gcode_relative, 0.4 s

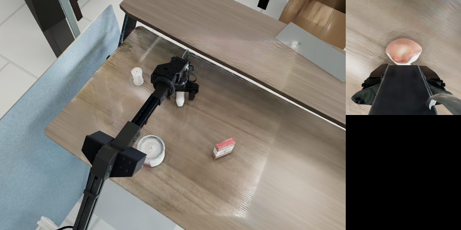R 482 63 28, 7 2 -100, 52 -86 3, 49. Camera 125 -160 765, 36 25 -90, 57 -82 0

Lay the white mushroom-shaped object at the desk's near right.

G91 G1 X0.1 Y0.5 Z-0.9 A0.0 B-0.1 C0.2 S3.8
